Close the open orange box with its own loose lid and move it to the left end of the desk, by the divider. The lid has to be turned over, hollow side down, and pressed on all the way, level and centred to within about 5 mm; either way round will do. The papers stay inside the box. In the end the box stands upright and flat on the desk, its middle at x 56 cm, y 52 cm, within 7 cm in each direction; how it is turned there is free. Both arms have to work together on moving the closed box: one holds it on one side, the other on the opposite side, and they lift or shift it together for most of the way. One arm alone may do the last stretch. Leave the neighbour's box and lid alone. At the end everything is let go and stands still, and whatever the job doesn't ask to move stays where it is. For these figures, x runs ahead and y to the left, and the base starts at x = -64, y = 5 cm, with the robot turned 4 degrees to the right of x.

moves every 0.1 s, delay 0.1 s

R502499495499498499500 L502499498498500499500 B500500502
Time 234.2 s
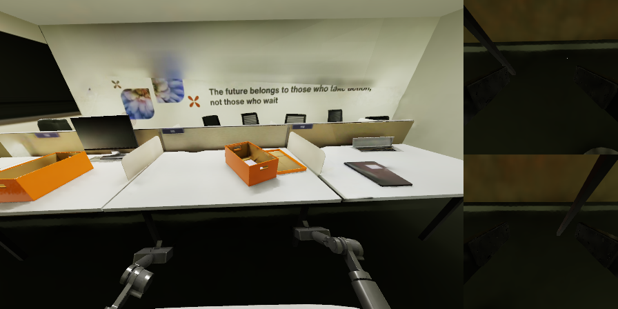C525 R607702396499567575600500502094e614661259 L393715377498568573600500502094e390664240 E500524

R504502488498495498500 L504497496496500499500
R509501478497489497500 L509493492492501497500
R513500468495485495500 L513491488488501496500
R519498456493480493493 L519487483483502494500
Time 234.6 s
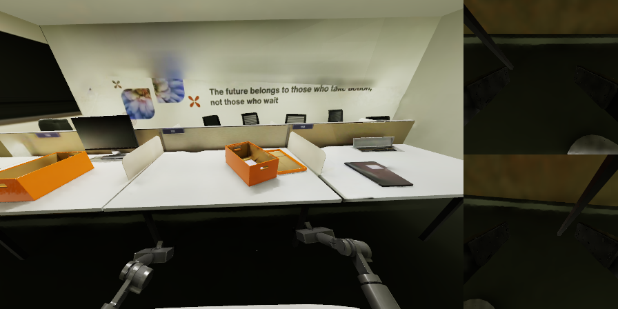C525 R609701391492568573599497513094e622660255 L396715373501575566600497502094e388664244 E500524

R522497448492475492493 L524483480480503493500
R528494448492474492493 L529472483481503492495
R530490450491473492495 L533463486482503491495
R533485457492474491492 L535454492485503490500
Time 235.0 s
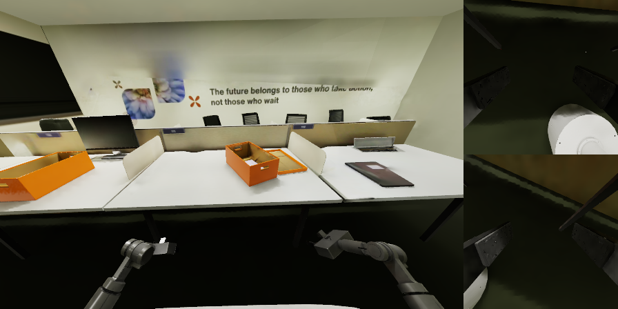C525 R618698371476577559586489549084e646652248 L406706365512590542599486500090e387661259 E500524

R533482464493476492493 L537448496488502490500
R532481471493479493492 L537444500492502490500
R531480476493481494494 L536443502494503491500
R531479478494481494493 L535443503495502491494
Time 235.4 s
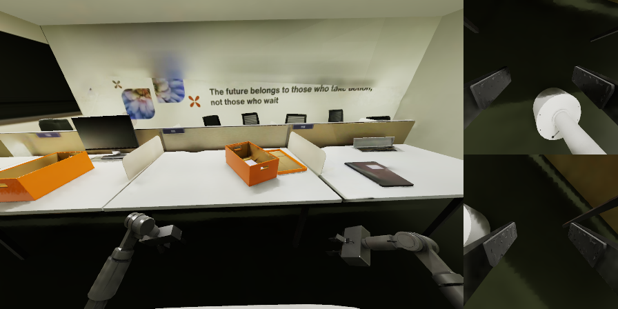C525 R630689357467585541562487577073e665640249 L422685362527593525596472500089e394655279 E500524

R530479479494482494494 L536442504495502491494
R530479478494482494492 L537443504495502491495
R530479478494481494494 L537443504495502491500
R531479476494482494493 L537443506496502490500
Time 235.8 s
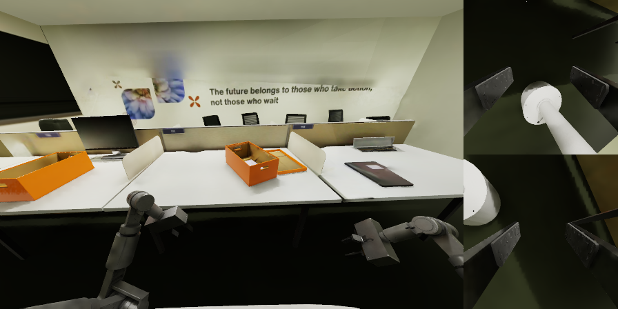C525 R642680349465590525536489592063e674630255 L437661363539590517592460500082e404645296 E500524

R531478475494482494494 L537442507498502489500
R531479472494482494492 L537444509499501488495e514471527
R531480470495482494494 L536446511500500488495e508474524
R528483471495485495494 L531453511501499489500
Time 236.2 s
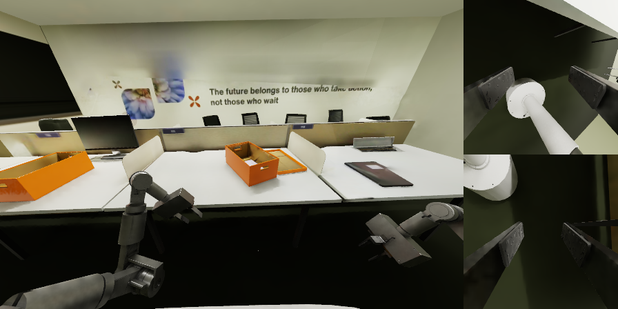C525 R655671338469595508508494599053e680621259 L452638366553584513584446501078e413633308 E500524

R524486474495488495495 L527461511502499490500
R516492481497492497500 L518474508501499493500e495491508
R510496488498495498500 L512483506501500495500e485496506
R505499493498498499500 L504493503
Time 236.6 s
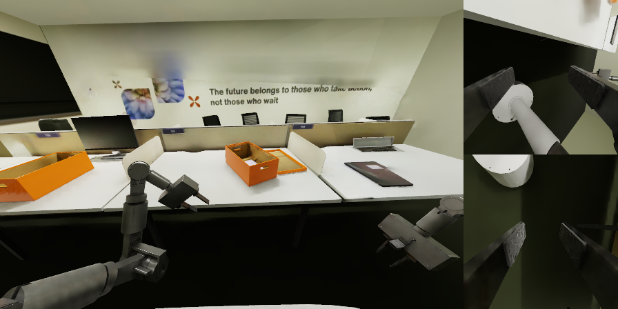C525 R663666330473596500492498600048e684616258 L462625369563576515577436501077e415627314 E500524

R502500497 L501497501
R501501497 L500499501
R501502497
R501502498
hold
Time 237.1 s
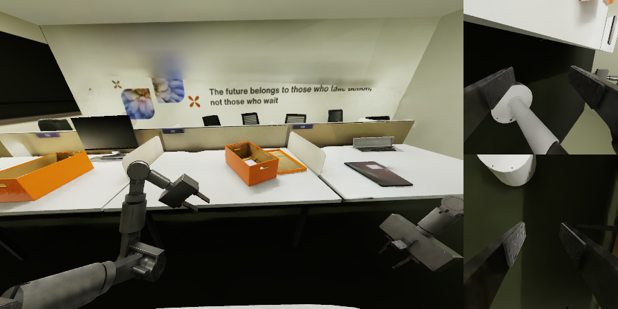C525 R664665329474596499491499600048e684615258 L462624370564575515576435501077e413626314 E500524

R501494499e500493499 L501492501e501493500
R500487499e500486499 L501485501e501486500
R501483500e498482499 L500483501e500482498
R501483500e495480498 L500483500e499480494
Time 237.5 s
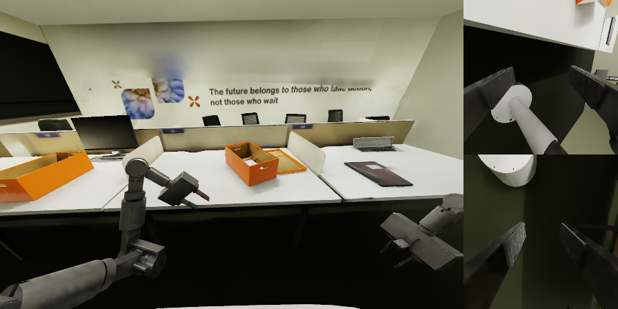C525 R664663328474596498491500600048e685613258 L462620370564575515576435501077e413624316 E500524

R500482500e495478498 L500482500e499479493
R499482500e496479499 L500482500e499479495
R500483500e494480499 L500483500e499479493
R500481500e494478498 L500481500e499478493
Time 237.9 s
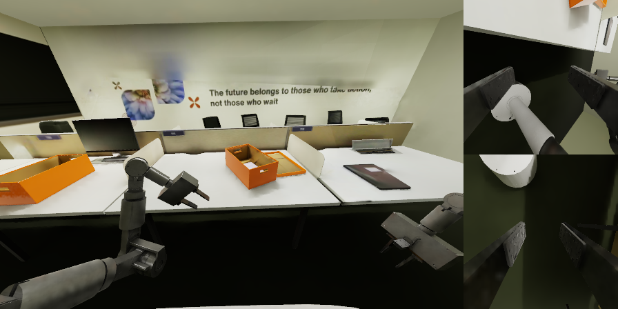C525 R664662328474597498491500600048e686613258 L462620370564575515576435501077e413625316 E500524

R500482500e496479499 L500482500e499479494
R500482500e497480499 L500482500e500480496
R500483501e495480499 L500483500e500480494
R500482501e495479499 L500482500e499478494
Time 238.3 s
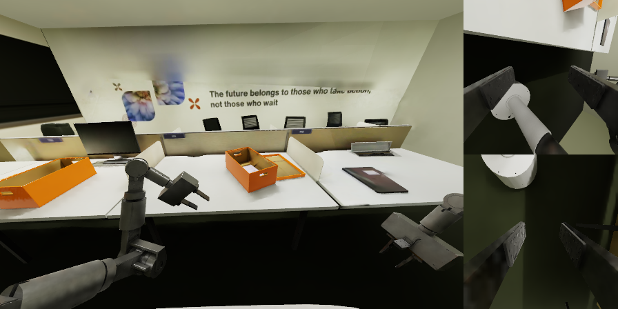C525 R664663328474597498491500600048e685613258 L462621370564575515576435501077e413625315 E500524

R500482500e496480499 L500482500e499479496
R499482500e497481499 L500481501e500480497
R500483500e496481498 L500483501e499480495
R500482500e496479498 L500481500e499479495
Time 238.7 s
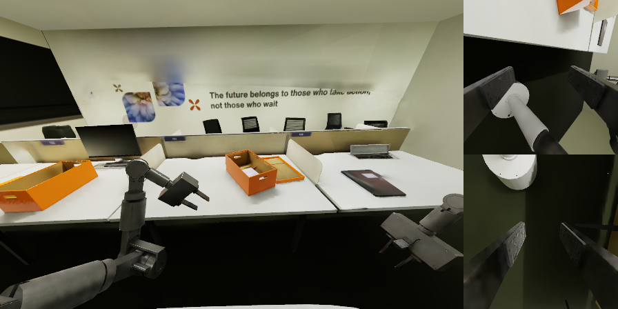C525 R664663328474597498491500600048e685614258 L462621370564575515576435501077e413625315 E500524

R500482500e497480499 L500481500e500480496
R501483500e496481498 L501483500e500480495
R500482500e496479498 L501482500e499479494
R499482500e497480499 L500482500e499480496
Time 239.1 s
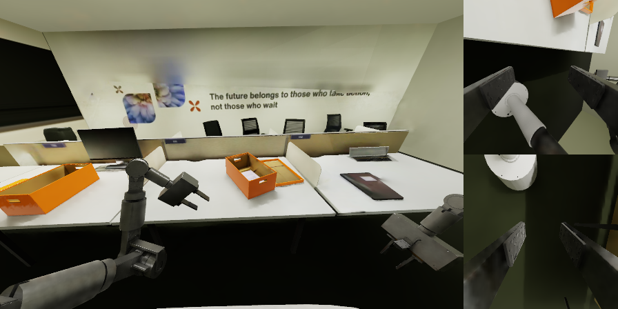C525 R665664328474597498491500600048e685614258 L462622370564575515576435501077e413625315 E500524

R499482500e498481499 L500482500e500481498
R500483500e496481499 L500483500e500481496
R500481500e496480499 L500481500e499479496
R500482500e497481499 L500482500e499480497
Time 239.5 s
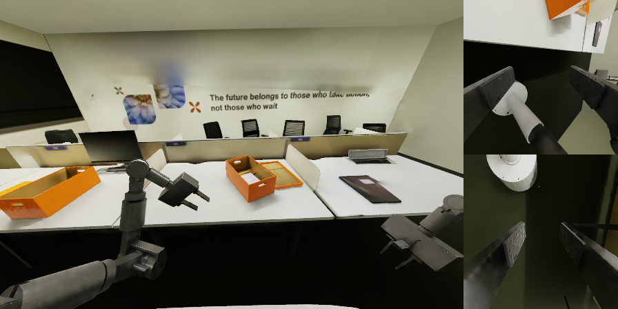C525 R664664328474597498491500600048e685614258 L462622370564575515576435501077e413625315 E500524

R500483501e496481499 L500483500e499481495
R500482500e496479498 L500481501e500479495
R500482500e497480499 L500482500e500480496
R501483500e496480499 L500483500e499481495
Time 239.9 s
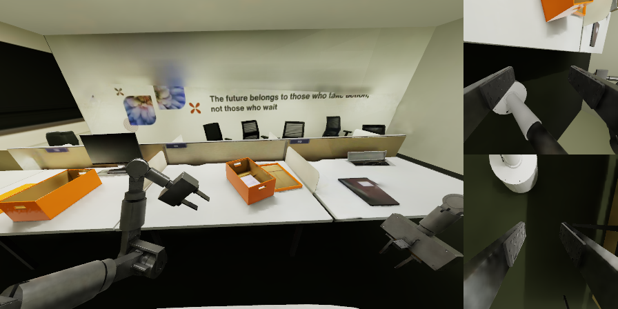C525 R664663328474596498491500600048e685613258 L462621370564575515576435501077e413625315 E500524

R500482500e496479498 L500482500e499479495
R499483500e497481499 L500483500e500480496
R500490500e495488499 L500490501e499487494
R500496500e495493498 L500495500e499492495
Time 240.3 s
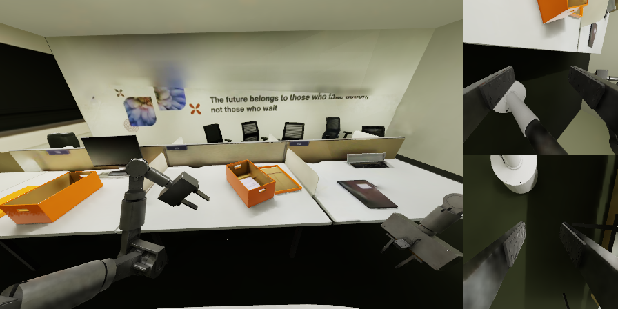C525 R664663328474597498491500600048e685613258 L462621370564575515576435501077e413625316 E500524

Re496497499 Le499497495
Re496497499 Le499497495
Re496497499 Le500497495
Re496497499 Le500497495
Re496497499 Le499497495
Re496497499 Le499497495
Re496497499 Le499497495
B505501500
B510502501
B514503502
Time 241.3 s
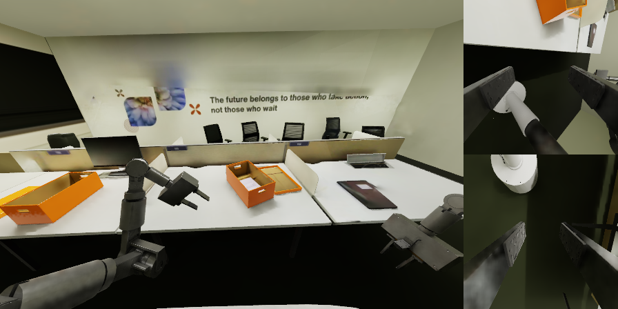C525 R664663328474597498491500600048e685613258 L462621370564575515576435501077e413624316 E500524

B517505502
B518505502
B519505502
B519505502
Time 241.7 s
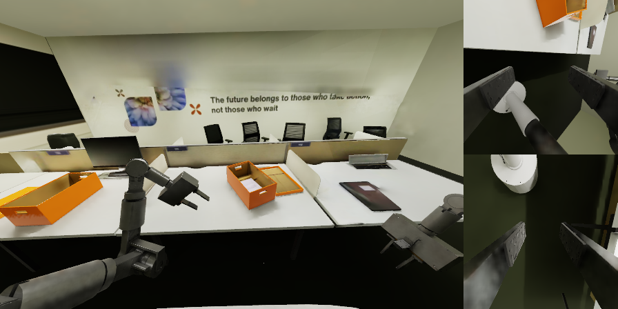C525 R664663328474597498491500600048e685613258 L462621370564575515576435501077e413624316 E500524

B519505503
B519505503
B519505503
B519505503
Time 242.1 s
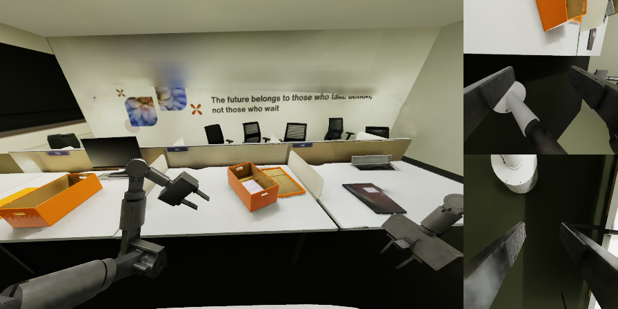C525 R664663328474597498491500600048e685613258 L462621370564575515576435501077e413624316 E500524

B519505502
B519506502
B519506503
B519506503
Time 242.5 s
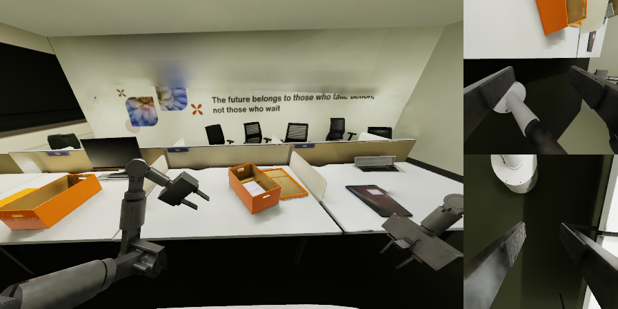C525 R664663328474597498491500600048e685613258 L462621370564575515576435501077e413624316 E500524

B518505503
B518505503
B518505503
B519505502
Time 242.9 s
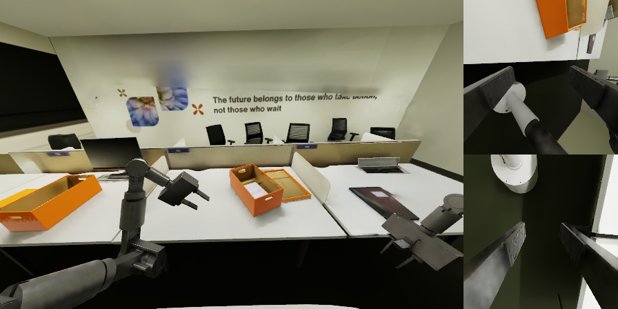C525 R664663328474597498491500600048e685613258 L462621370564575515576435501077e413624316 E500524

B519505502
B519505502
B519505503
B519505503
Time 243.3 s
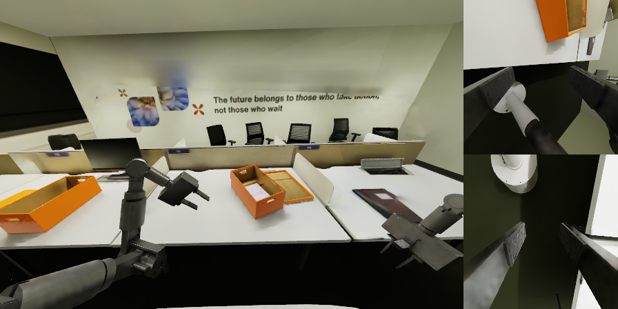C525 R664663328474597498491500600048e685613258 L462621370564575515576435501077e413624316 E500524

B519505503
B519505503
B519505503
B519505502
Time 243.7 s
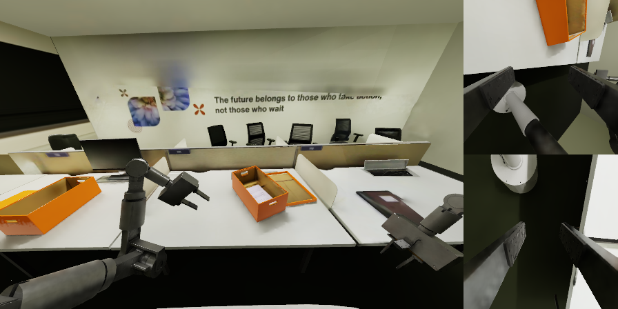C525 R664663328474597498491500600048e685613258 L462621370564575515576435501077e413624316 E500524

B519505502
B519505502
B518506503
B518506503
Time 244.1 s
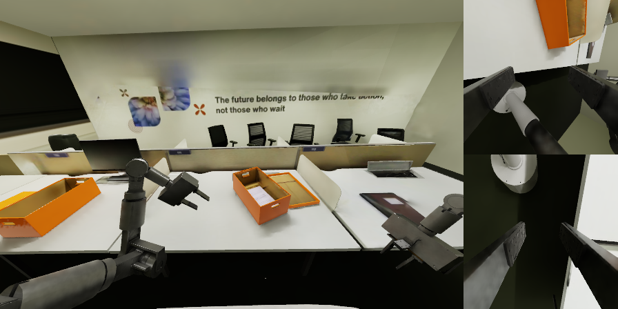C525 R664663328474597498491500600048e685613258 L462621370564575515576435501077e413624316 E500524

B518505503
B519505503
B519505503
B519505503
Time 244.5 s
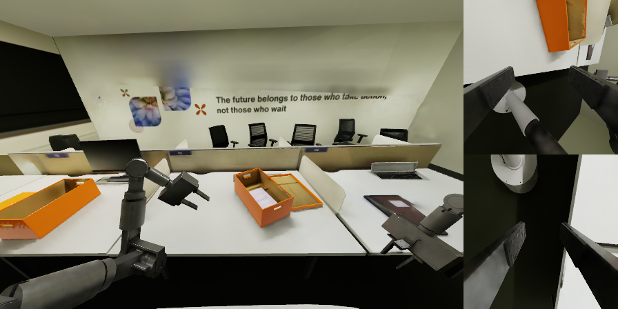C525 R664663328474597498491500600048e685613258 L462621370564575515576435501077e413624316 E500524

B519505502
B519505502
B519505502
B519505503
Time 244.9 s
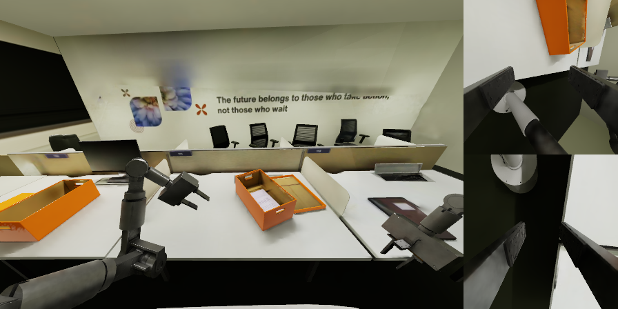C525 R664663328474597498491500600048e685613258 L462621370564575515576435501077e413624316 E500524

B519505503
B519505503
B519505503
B518505502
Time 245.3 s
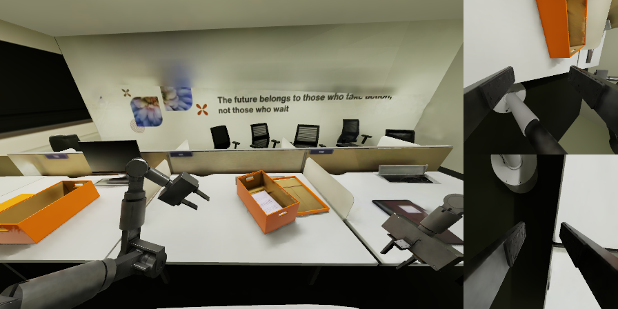C525 R664663328474597498491500600048e685613258 L462621370564575515576435501077e413624316 E500524

B518505502
B518505503
B519505503
B519506503
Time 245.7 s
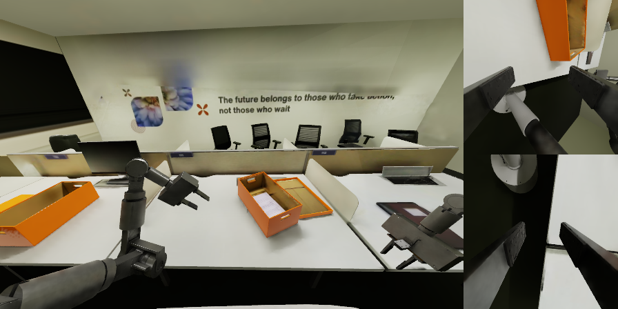C525 R664663328474597498491500600048e685613258 L462621370564575515576435501077e413624316 E500524

B519506503
B519506503
B519505502
B519505502
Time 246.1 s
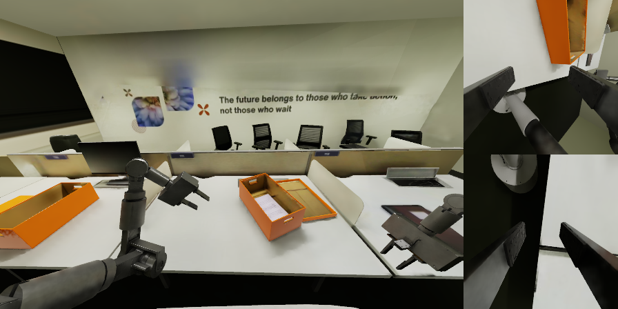C525 R664663328474597498491500600048e685613258 L462621370564575515576435501077e413624316 E500524

B519505502
B519505503
B519505503
B519505503
